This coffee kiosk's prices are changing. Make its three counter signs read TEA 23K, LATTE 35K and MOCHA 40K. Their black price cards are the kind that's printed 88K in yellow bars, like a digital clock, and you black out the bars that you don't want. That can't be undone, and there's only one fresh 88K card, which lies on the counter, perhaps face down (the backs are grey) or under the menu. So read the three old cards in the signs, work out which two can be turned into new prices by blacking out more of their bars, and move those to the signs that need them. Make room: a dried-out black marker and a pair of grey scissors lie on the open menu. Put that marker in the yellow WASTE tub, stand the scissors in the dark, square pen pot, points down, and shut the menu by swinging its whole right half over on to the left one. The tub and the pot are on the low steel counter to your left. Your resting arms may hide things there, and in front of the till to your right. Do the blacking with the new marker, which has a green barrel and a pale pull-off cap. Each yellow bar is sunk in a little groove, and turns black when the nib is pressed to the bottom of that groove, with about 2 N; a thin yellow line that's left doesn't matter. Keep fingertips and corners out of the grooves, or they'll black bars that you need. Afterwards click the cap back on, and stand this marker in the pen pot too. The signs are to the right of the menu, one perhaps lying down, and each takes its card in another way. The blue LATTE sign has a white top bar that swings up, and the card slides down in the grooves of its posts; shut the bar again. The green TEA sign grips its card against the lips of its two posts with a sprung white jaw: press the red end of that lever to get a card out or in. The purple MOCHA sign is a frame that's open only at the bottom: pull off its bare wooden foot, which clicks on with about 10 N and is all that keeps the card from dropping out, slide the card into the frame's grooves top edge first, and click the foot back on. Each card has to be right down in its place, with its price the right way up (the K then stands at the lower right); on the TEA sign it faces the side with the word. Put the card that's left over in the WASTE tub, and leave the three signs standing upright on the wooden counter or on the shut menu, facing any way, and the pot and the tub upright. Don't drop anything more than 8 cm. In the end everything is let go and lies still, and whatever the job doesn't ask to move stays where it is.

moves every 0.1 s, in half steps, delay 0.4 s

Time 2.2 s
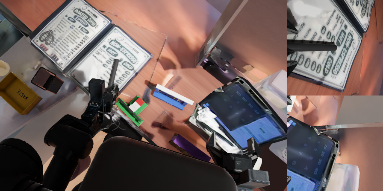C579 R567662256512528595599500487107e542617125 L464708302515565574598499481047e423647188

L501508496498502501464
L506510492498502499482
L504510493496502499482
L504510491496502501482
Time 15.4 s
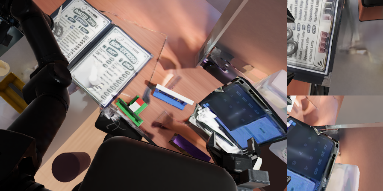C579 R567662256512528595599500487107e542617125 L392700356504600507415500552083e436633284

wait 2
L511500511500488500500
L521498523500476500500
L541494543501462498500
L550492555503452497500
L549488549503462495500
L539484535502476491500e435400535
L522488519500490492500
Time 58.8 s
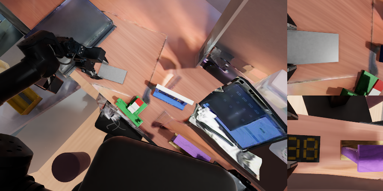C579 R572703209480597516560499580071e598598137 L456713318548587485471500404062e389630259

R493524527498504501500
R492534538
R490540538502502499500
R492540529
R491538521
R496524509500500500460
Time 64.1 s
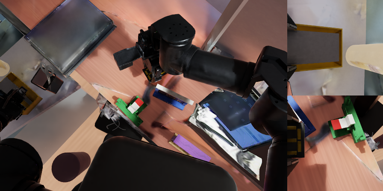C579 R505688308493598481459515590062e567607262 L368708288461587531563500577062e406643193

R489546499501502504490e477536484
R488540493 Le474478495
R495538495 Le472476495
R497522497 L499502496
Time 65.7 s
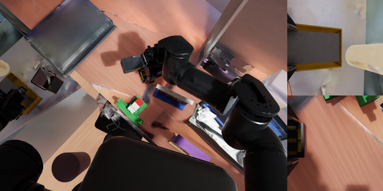C579 R500714314476597492468500595062e559624256 L368708288461587532563500577062e399638192

L504546501e496502507
L504536501e491498507
L502518499500502500514
L501506498500500500508
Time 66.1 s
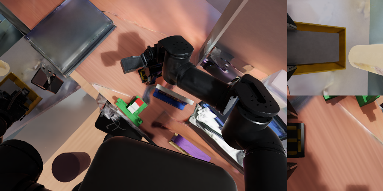C579 R500714314476597492468500595076e559624256 L368714288461586532563501577062e400639193

L501498502502500499506
hold
hold
hold
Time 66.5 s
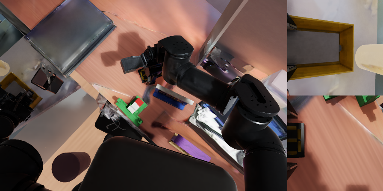C579 R500714314476597492468500595076e559624256 L369720288461587532563500577066e399639194

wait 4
R492482502
R485464504
R477432506504498501464
R476414504510496499464
R494404487529484494474
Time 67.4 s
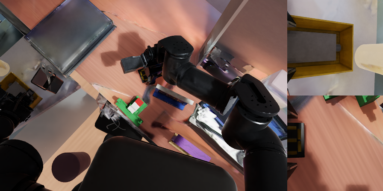C579 R500714314476597492468500595076e559624256 L369720288461586532563500577069e399639194

R515406471547476489492
R535416447553472489500e608476472
R545422438553472489500e606476464
R566446417545476498500
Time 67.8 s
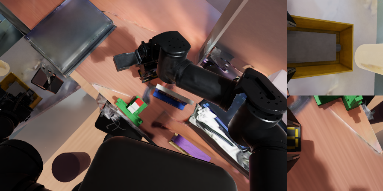C579 R496701314478597497465495594045e564620257 L369720288461586532563500577069e399639194

R583460409540480503500
R592486412525490508500
R581500419513494511500
R575508434509496510500
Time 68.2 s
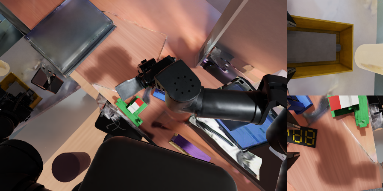C579 R502684305481593531448464577041e584615251 L369720288461586532563500577069e399639194

R569514435507498510500
R585518433511498516500
R603522422512496520500
R619530449515500523500e555454331
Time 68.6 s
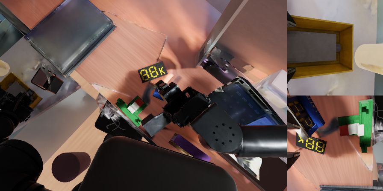C579 R517679290472584547445446564041e606611234 L369720288461586532563500577069e399639194

R616530478518500526500e530460367
R594530501513502517500
R565524511509504510500
R527508509505500505500
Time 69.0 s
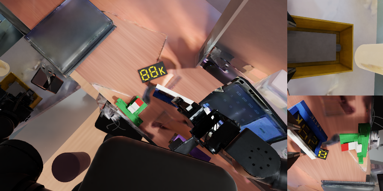C579 R531681277457573553451432554041e619605209 L369720288461586532563500577069e399639194

R515506502
hold
hold
hold
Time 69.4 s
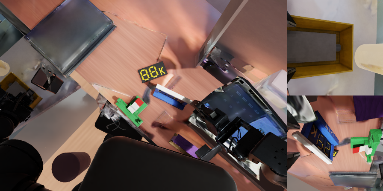C579 R546685277448561560460421547041e623601194 L369720288461586532563500577069e399639194

hold
hold
hold
hold
hold
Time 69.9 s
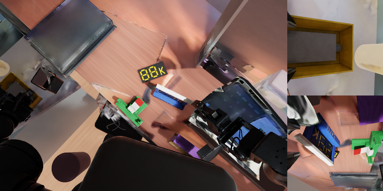C579 R547686277448561560460421547041e623600194 L369720288461586532563500577069e399639194

R498488499 L500484500
R493474498 L500468500
R487456497 L498444501
R487448497 L498428499
R489454499 L496440501
R494464500 L496460501
R496482501 L500482500e485486498
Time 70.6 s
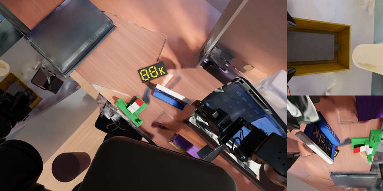C579 R546683276449562559460422547041e623599193 L369716288462587532563499578069e398638193

R498492501 L500494500e488490501
hold
hold
hold
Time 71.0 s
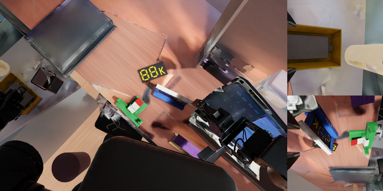C579 R544675276449562560460421547041e623597190 L369706288461586532563499578069e397635191

hold
R498500494501492496513 L506480500498504501465
R498502486501484489513 L513460501498506501465
R501504475505470480510 L559462502497530505474
R501504465507456473500 L604476500493554506491
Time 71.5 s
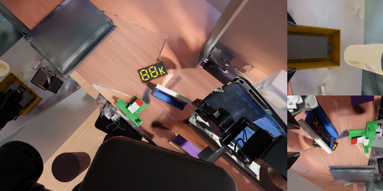C579 R544675276449562560460421547041e623596189 L369705288461586532563499578069e395634191

R504504462508452469500 L634486496489566505500
R504502463509450466500 L634488496490566507500
R502502464509450466500 L638488497489566505500
R501500465510450468500 L638488497489566505500
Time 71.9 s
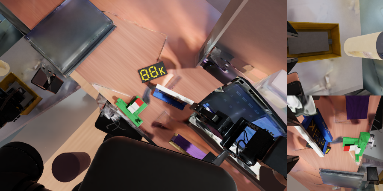C579 R543675271445566551444425537053e624595189 L377699288464586536574502568035e393630190

R496500462510448468500 L635486500490566507500
R496500462510448468500 L637486499490566507500e473514582
R496500462508448469500 L640484503491568505500e480524601
R496500462508448469500 L640482505493568504500
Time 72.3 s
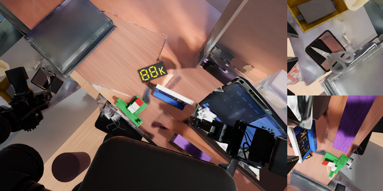C579 R544677262447577535420441508054e624593189 L404697288479588542596510527034e386625194

R494500462510448468500e497510540 L637482508493566504500
R493500460508446469500e494514547 L639482507493566504500
R490504455506446469500 L636484510493566506500
R490504457508446469500 L636482512493568506500
